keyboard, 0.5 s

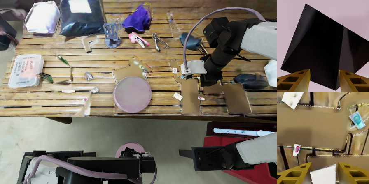R 259 489 255, 0 100 -1, -3 1 100, 29. L -45 748 -64, -6 100 0, 14 1 -99, 35. Camera 1037, 1 93 37, 100 -1 0

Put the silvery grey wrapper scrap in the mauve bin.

R> x2 L> a12 r56 w18 q6
